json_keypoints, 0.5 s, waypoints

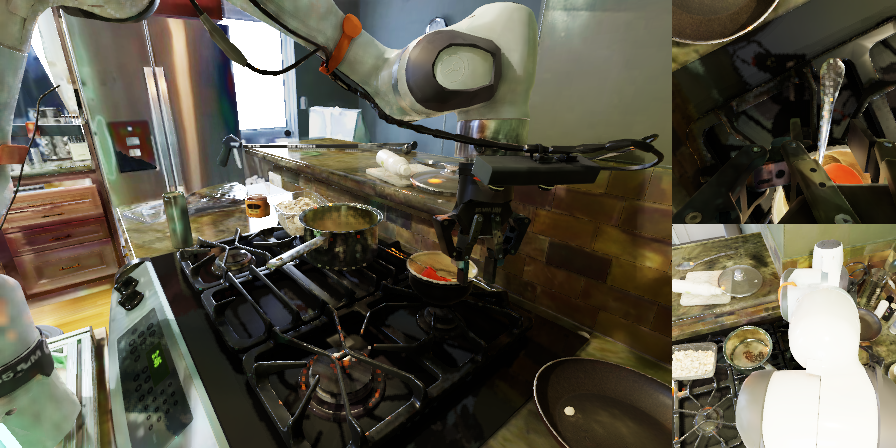R 587 -298 141, -9 -11 -99, -89 45 3, 39. Camera 170 -539 394, 53 77 -36, 82 -57 -1
{"arm": {"points": [598.1, -284.9, 259.7, 613.4, -311.2, 139.9, 560.6, -284.6, 141.9]}}

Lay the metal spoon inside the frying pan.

{"arm": {"points": [594.7, -285.7, 256.8, 611.8, -317.4, 138.4, 558.6, -289.9, 138.5]}}
